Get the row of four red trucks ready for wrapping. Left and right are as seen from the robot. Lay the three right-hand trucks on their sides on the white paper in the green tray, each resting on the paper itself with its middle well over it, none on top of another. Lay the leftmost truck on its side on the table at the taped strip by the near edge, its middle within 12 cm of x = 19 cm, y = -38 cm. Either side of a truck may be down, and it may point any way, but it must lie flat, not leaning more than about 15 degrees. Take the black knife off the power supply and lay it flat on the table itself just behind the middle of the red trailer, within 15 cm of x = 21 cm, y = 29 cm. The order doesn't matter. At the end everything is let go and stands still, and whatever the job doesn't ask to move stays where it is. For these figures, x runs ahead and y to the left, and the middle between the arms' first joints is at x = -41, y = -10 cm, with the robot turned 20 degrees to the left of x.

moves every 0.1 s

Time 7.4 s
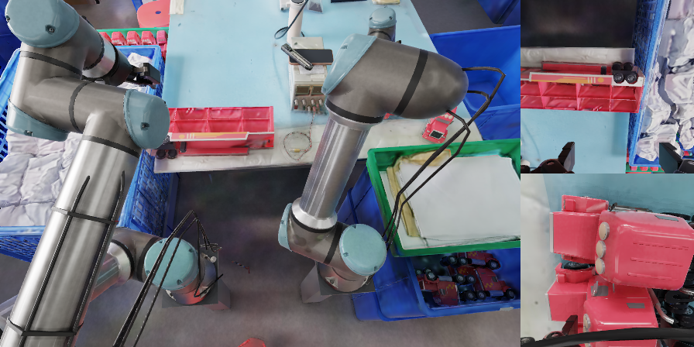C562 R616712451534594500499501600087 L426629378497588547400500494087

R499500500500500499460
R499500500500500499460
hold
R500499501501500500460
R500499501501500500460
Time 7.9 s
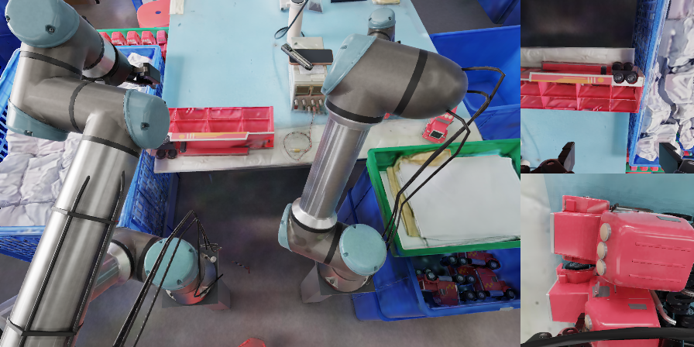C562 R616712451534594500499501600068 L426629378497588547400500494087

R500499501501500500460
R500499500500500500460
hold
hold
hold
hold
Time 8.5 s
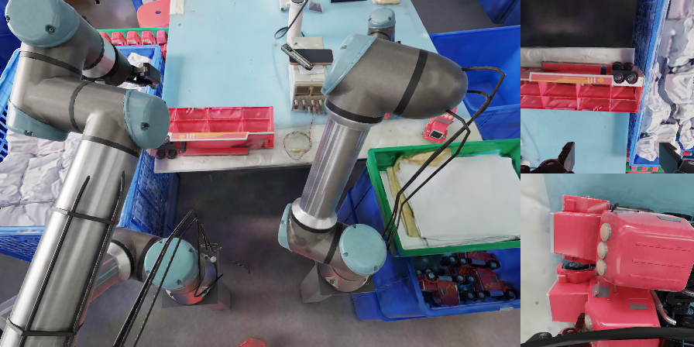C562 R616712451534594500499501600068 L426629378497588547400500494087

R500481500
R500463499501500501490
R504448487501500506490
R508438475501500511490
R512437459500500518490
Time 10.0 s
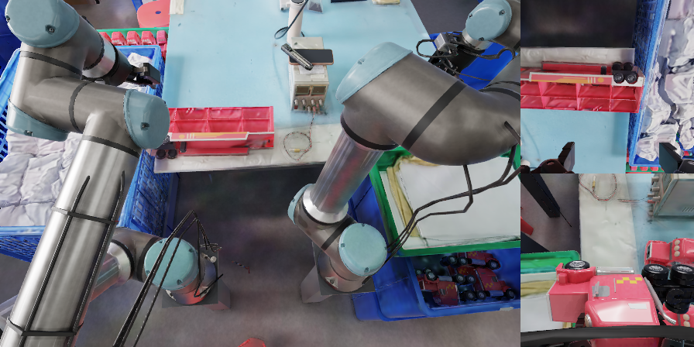C562 R626669410475597498498501600068 L426629378497588547400500494087

R518441433500500528490
R518441433500500528490
R519441433500500528490
R514455450500500522490
R510469466500500515490
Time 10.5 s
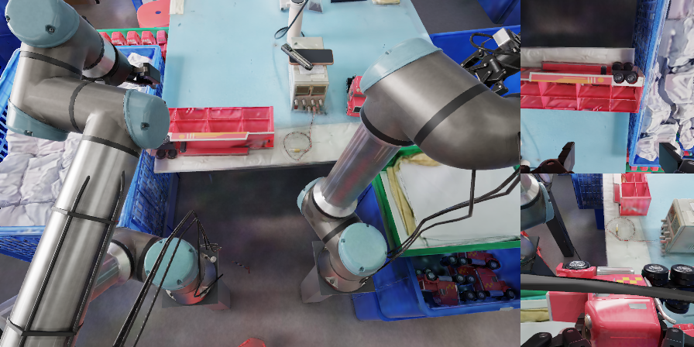C562 R631652391449586498498501600068 L426629378497588547400500494087

R505482481500500509490
R503490491500500504490
R502495496
R501497498
R501498499
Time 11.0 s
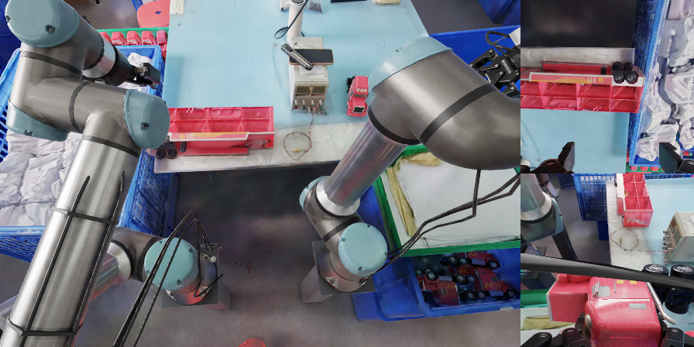C562 R632649387444583498497501600068 L426629378497588547400500494087

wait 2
R511516493499500504490
R532559472496500513490
R552615438493500526490
R547608442494500525490
R535586452495500520490
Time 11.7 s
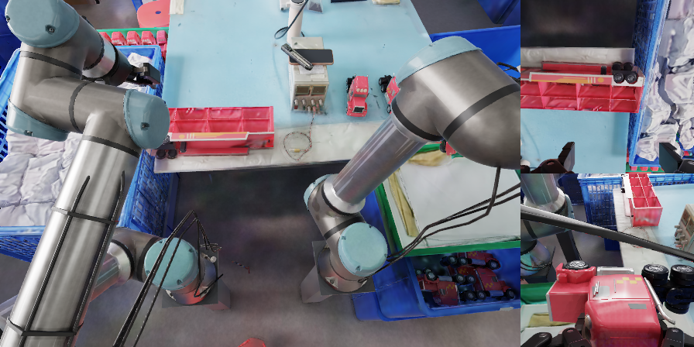C562 R642668377433574494497505600068 L426629378497588547400500494087

R529610429497500528490
R519585444498500522490
R512616416500501533490
R506590433501501526490
R495600421504502531490
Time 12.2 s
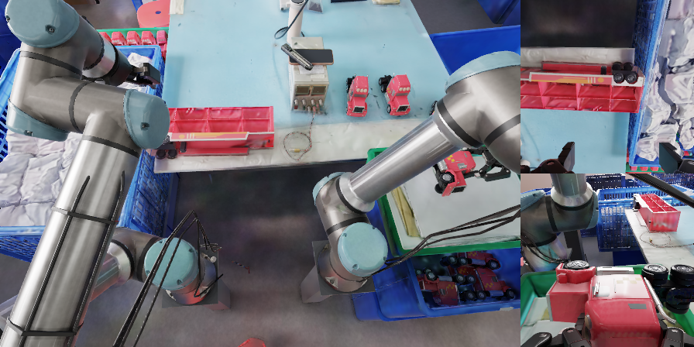C562 R648697358415553494496505600068 L426629378497588547400500494087

R488584431505502528490
R488563448504502521490
R490540466503501514490
R493522481502501508490
R496511491501500504490
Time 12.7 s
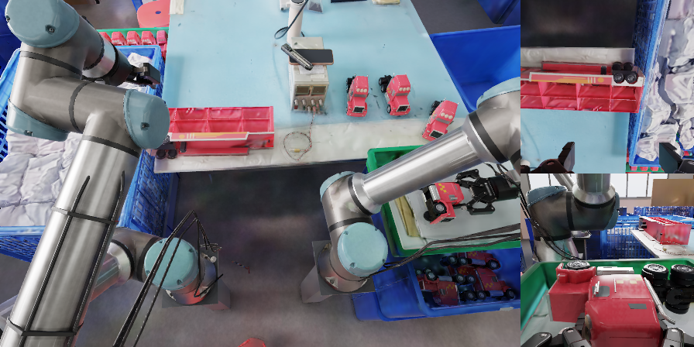C562 R645715343406535497497500600068 L426629378497588547400500494087

R498505496
R499503498
R499502499
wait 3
R499503500
R498505500
R498507500
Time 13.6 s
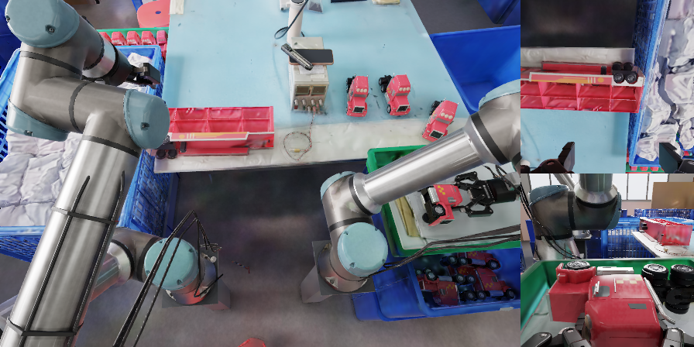C562 R645716342406534497497500600068 L426629378497588547400500494087

R498508500
R498508500
R498507500
R498507500
R498506500
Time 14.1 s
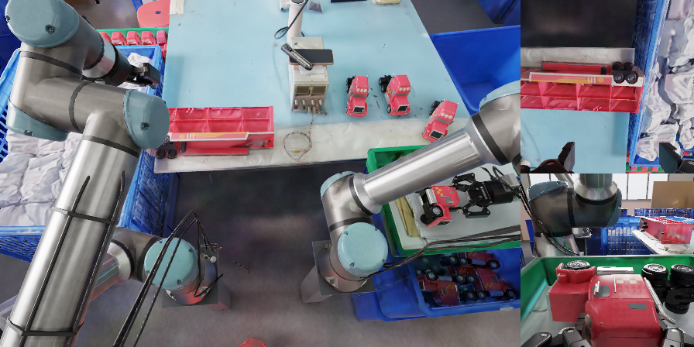C562 R644718342406534497497500600068 L426629378497588547400500494087

R498506500
R498505500
R498505500
R499504500
R499504500
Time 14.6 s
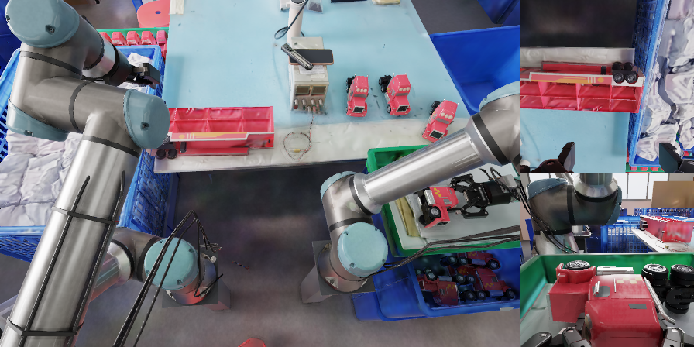C562 R644720342406534497497500600068 L426629378497588547400500494087

R499504500
R499504500
R499504500
R499504500
R498504500
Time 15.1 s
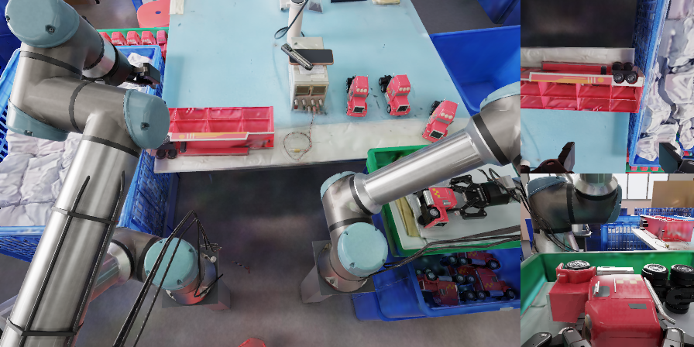C562 R643721342406534497497500600068 L426629378497588547400500494087

R498504500
R499503501
R499502501
hold
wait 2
R500501501500500500519
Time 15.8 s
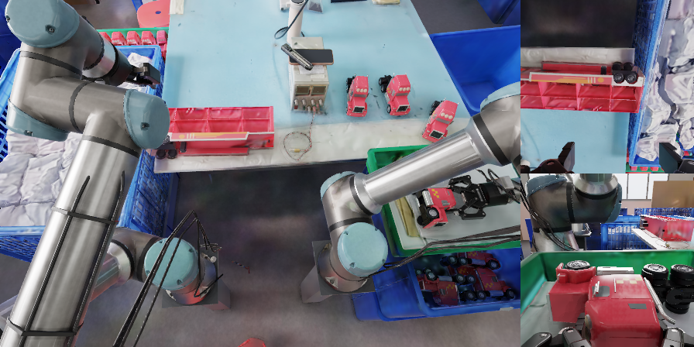C562 R643721342406534497497500600068 L426629378497588547400500494087

R500501501500500500519
R500500501500500500519
R500500501500500500519
R504482501500500499517
R508464502
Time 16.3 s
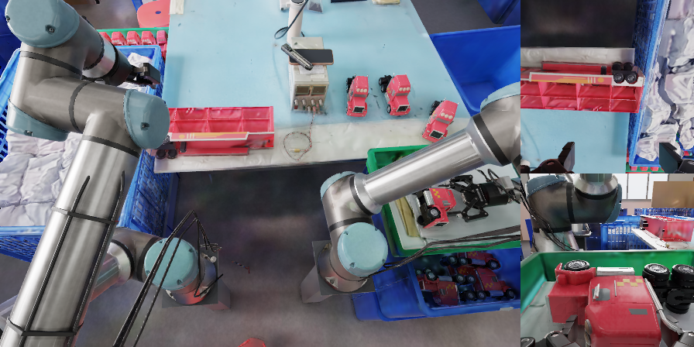C562 R643721342406534497497500600087 L426629378497588547400500494087

R509450512501500492500
R508442521501500485500
R503446532502500478500
R499452539502500474500
R496458543502500471500
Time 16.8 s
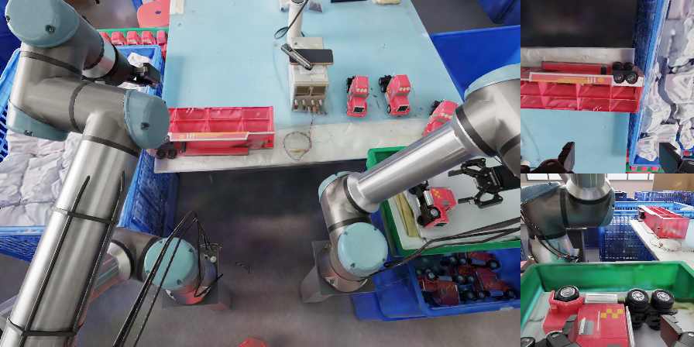C562 R645706349412548497497500600087 L426629378497588547400500494087

R494461545503499469500
R494463546503499468500
R494464547503499468500
R494464547503499467500
R494464548503500468500
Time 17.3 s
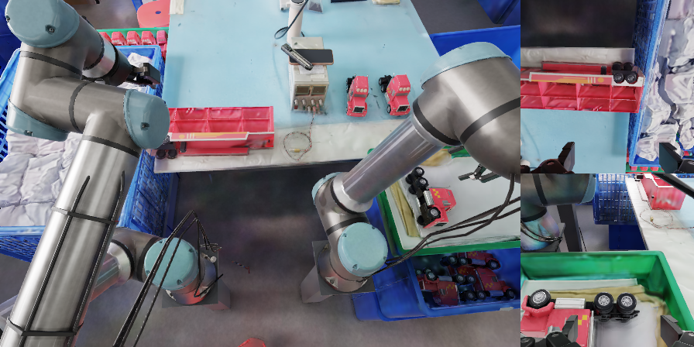C562 R644695362432574498495499600087 L426629378497588547400500494087

R493464548503500467500
R493463548503500468500
R493463548503499468500
R494463548503499468500
R495471536502499475500
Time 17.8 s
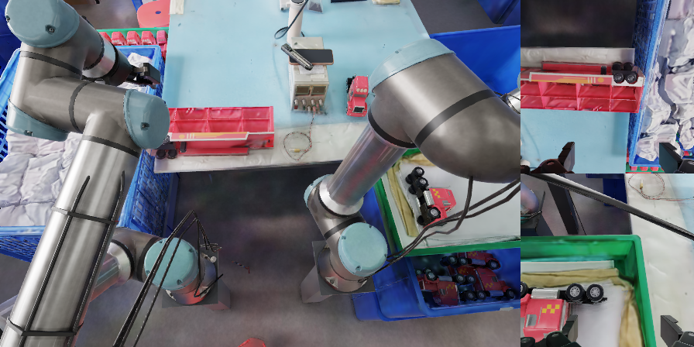C562 R642685376460592499494499600087 L426629378497588547400500494087

R496480525502500483500
R497488514501500490500
R498493507501500495500
R499496504
R499498502
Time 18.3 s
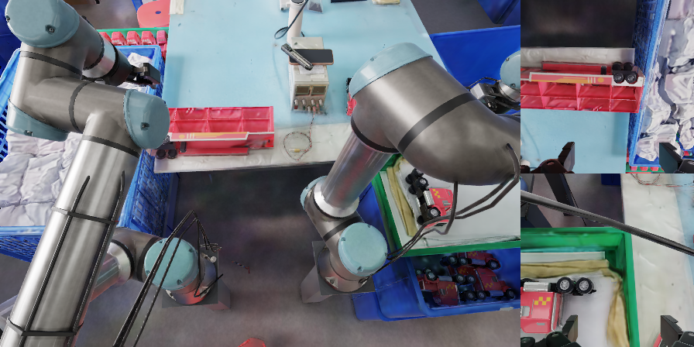C562 R642681381471596500494499600087 L426629378497588547400500494087

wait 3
R502501504499500498500
R506507514497498493500
R513516531494496487500
R519527553491494478500
R523534578490493470500
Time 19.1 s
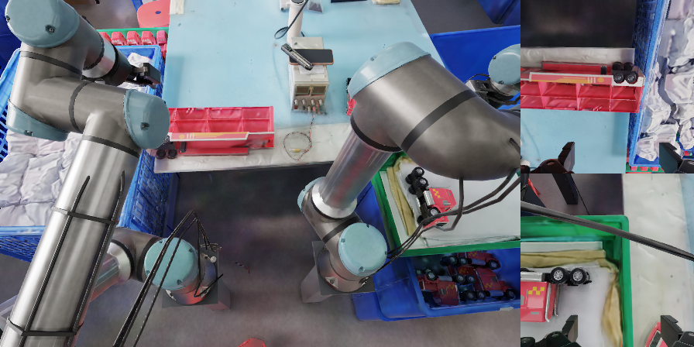C562 R644684387481598494491504600087 L426629378497588547400500494087

R520537602492493462500
R510537624496494456500
R504527602499496464500
R490523613503497463500
R475518617508498463500
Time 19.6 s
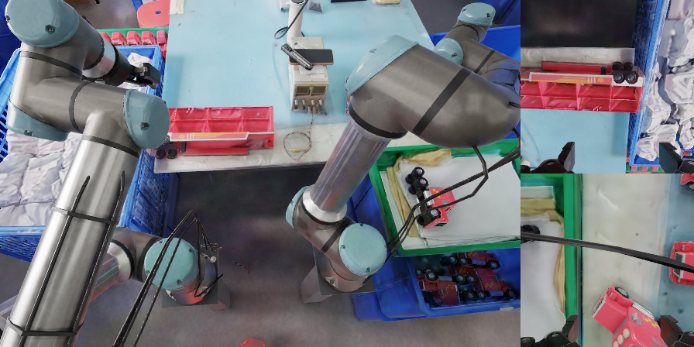C562 R648694418520597489489514598087 L426629378497588547400500494087

R461515624512499462500
R464511598511499470500
R457508591514499473500
R456505576514500478500
R461503560512500482500
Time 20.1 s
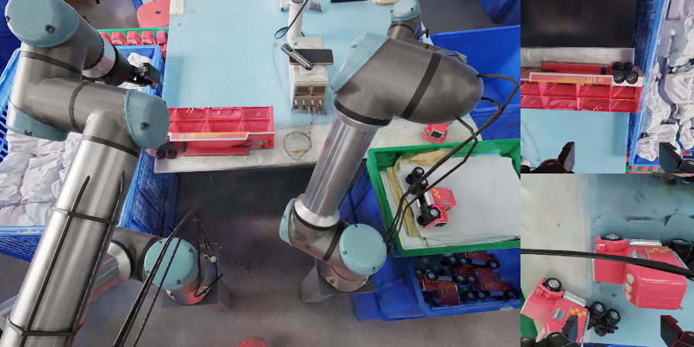C562 R639698446548588498491507599087 L426629378497588547400500494087

R471502542509500488500
R482501525506500493500
R490501513503500496500
R495500507
R498500504
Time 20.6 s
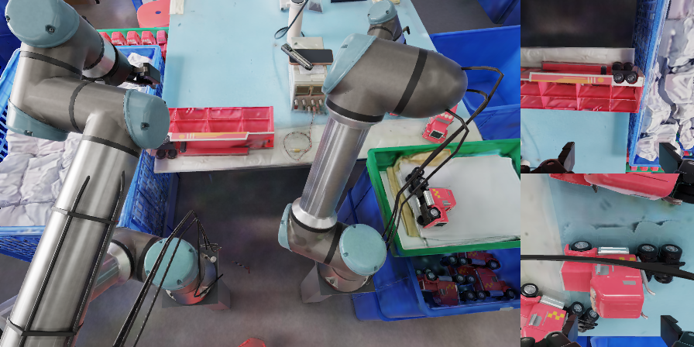C562 R632698456557582505492500600087 L426629378497588547400500494087

R499500502
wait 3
R502505501
R503509500
R504512500
R504514499
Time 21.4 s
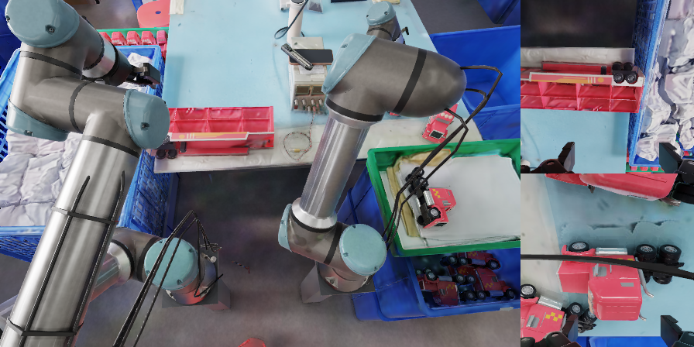C562 R632699457557582505492500600087 L426629378497588547400500494087

R505516499
R505516499
R505516499
R504513499
R504512499
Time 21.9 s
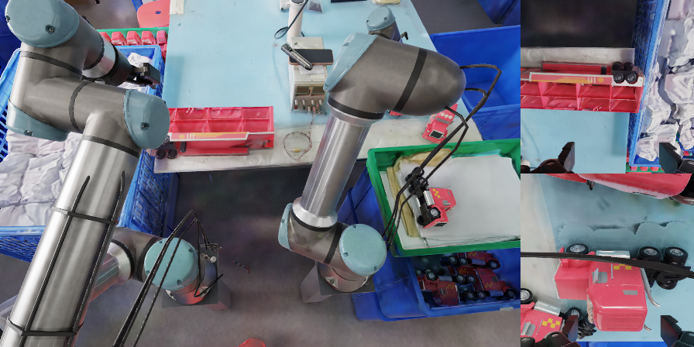C562 R634703457558582505492500600087 L426629378497588547400500494087

R503511499
R503511499
R503510499
R503510499
R503509499
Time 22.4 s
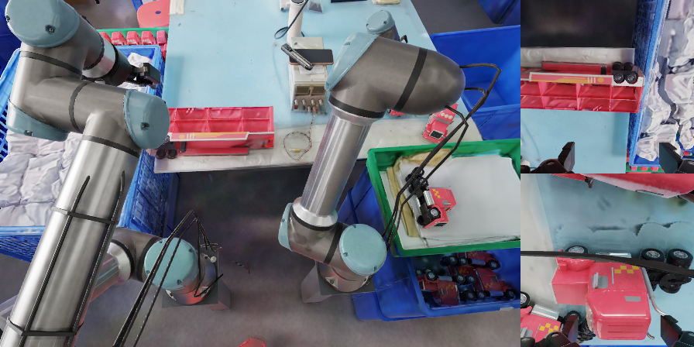C562 R634706457558582505492500600087 L426629378497588547400500494087

R503508499
R503508500
R503507500
R503507500
R503506500
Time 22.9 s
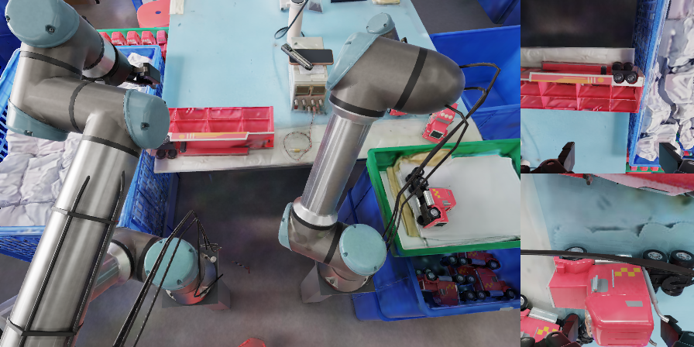C562 R635708457558582505492500600087 L426629378497588547400500494087

R502506499
R502505499
R502505499
R502505499
R502505499
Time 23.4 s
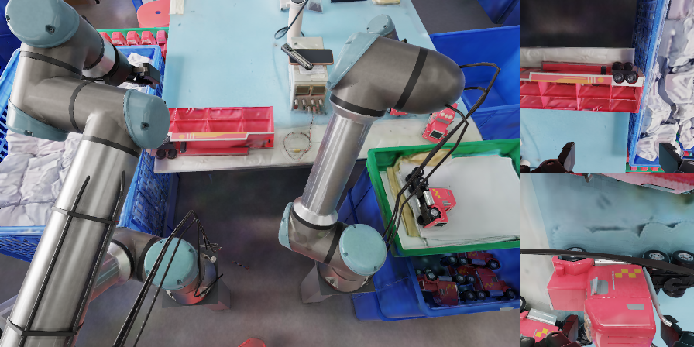C562 R636709457558582505492500600087 L426629378497588547400500494087

R502505500
R502505500
R502506500
R502505500
R501504499
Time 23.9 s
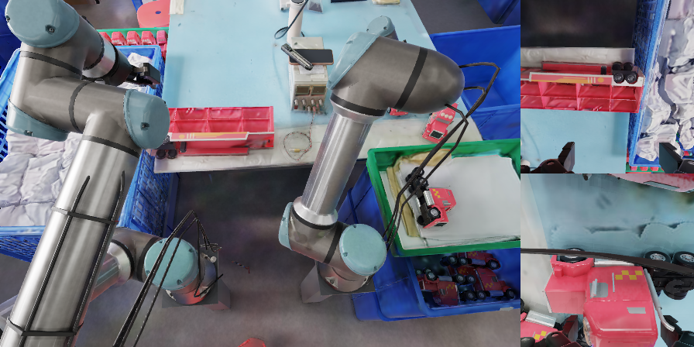C562 R636710457557582505492500600087 L426629378497588547400500494087

R501503499
R501502499
R501502499
hold
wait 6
R499499500500500500460
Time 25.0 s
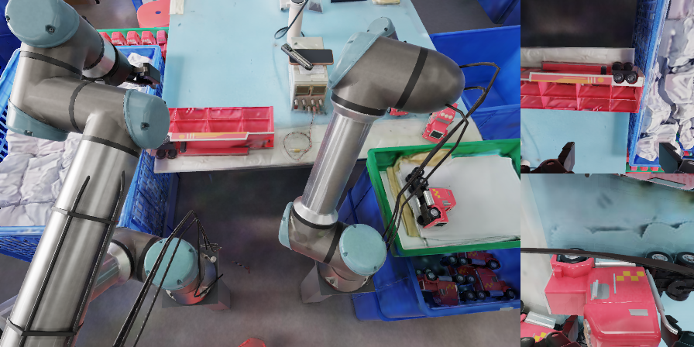C562 R636711456557582505492500600087 L426629378497588547400500494087

R499499500500500500460
R499499500500500500460
hold
R500499500500500500460
R498497500500500500460
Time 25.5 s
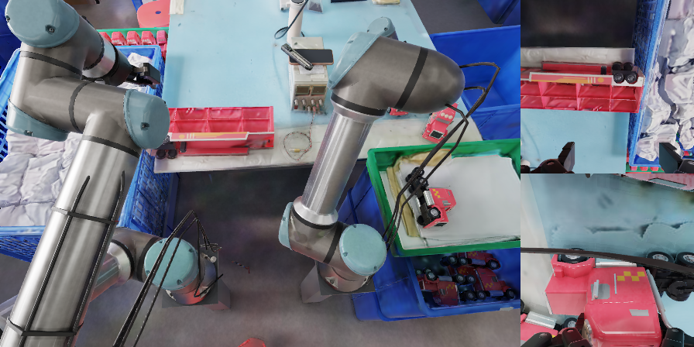C562 R636711456557582504492501600068 L426629378497588547400500494087

R498497500500500500460
R498497500500500500460
R498497501
R499497501
R500497501
R500497501
R500479500
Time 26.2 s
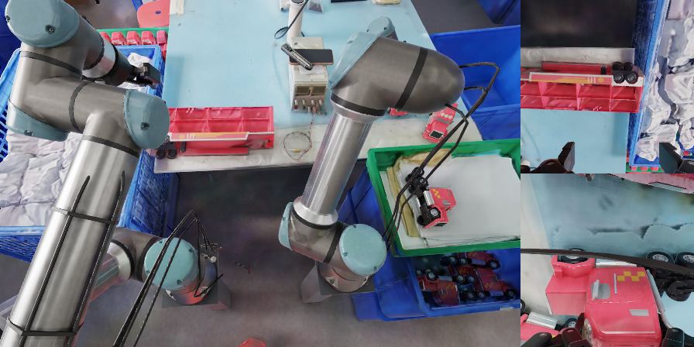C562 R636711456557582504492501600068 L426629378497588547400500494087

R501461499501500501490
R505447487500500506490
R510439475500500511490
R516439459499501518490
R519440448499501522490
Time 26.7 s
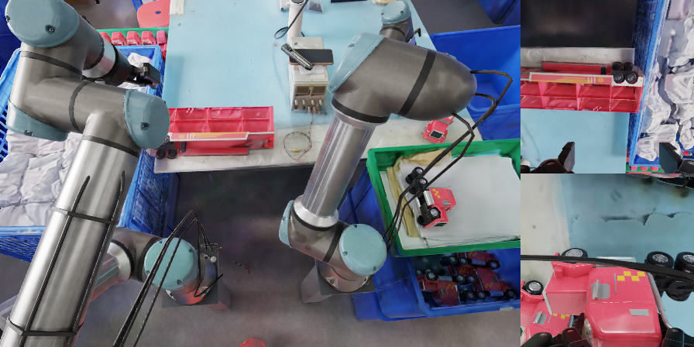C562 R638697451550586504492500600068 L426629378497588547400500494087

R521442441498501525490
R522444437498501527490
R523444435498501528490
R523444434499501528490
R523444434499501529490
